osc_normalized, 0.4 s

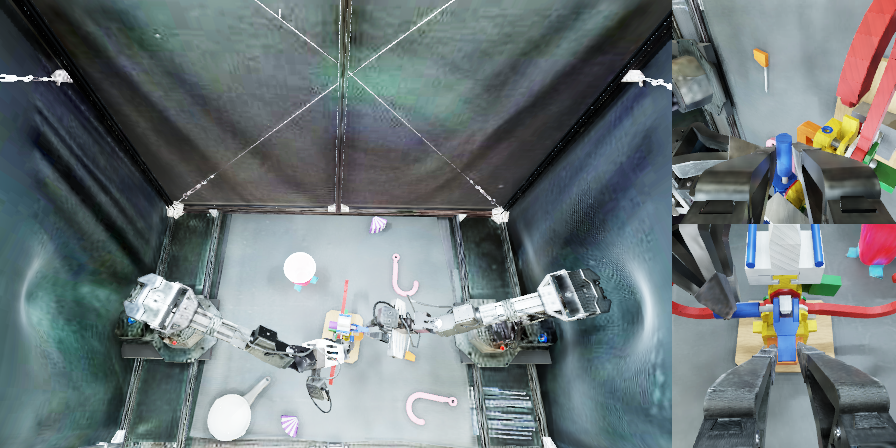R -20 -87 146, 7 78 -62, 99 -13 -5, 13. L -63 -35 149, 19 -70 -69, 13 71 -69, 11. Camera -219 16 1240, 44 -1 -90, 1 -100 1

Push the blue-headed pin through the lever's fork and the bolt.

[0.000, 0.000, 0.000, 0.000, 0.000, 0.000, 1.00, 0.062, -0.009, -0.004, 0.000, 0.000, 0.000, 1.00]
